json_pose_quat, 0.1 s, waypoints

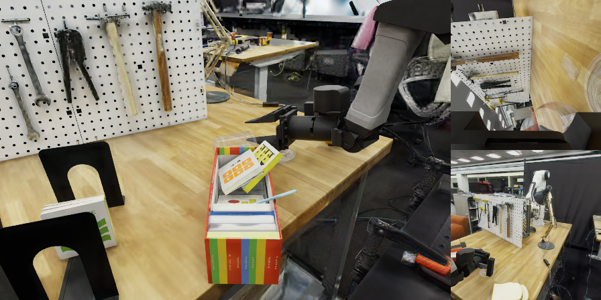R 547 66 91, 94 31 -16, -19 7 -98, 41. Camera 117 524 383, 66 -58 -48, -67 -74 -3
{"arm": {"position": [0.547, 0.066, 0.091], "rotation": [0.548, -0.587, 0.484, -0.348], "gripper": 0.041}}

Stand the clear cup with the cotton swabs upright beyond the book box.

{"arm": {"position": [0.556, 0.070, 0.087], "rotation": [0.542, -0.591, 0.492, -0.339]}}
